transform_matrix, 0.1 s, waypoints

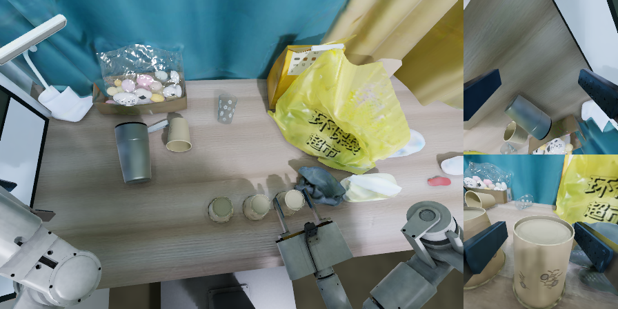R 381 -155 69, 97 21 -12, 22 -97 6, 78. L 412 429 178, 2 1 -100, 64 77 2, 94. Camera 312 75 704, 30 -12 -94, -10 -99 10
right matrix: 0.105 0.219 0.970 0.381 0.080 -0.974 0.211 -0.155 0.991 0.055 -0.120 0.069; gripper: 0.078
left matrix: -0.767 0.641 0.024 0.412 0.641 0.767 0.005 0.429 -0.016 0.020 -1.000 0.178; gripper: 0.094

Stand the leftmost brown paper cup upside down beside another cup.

right matrix: 0.103 0.220 0.970 0.383 0.117 -0.971 0.208 -0.157 0.988 0.092 -0.126 0.077
left matrix: -0.767 0.641 0.025 0.412 0.641 0.767 0.005 0.427 -0.016 0.020 -1.000 0.180
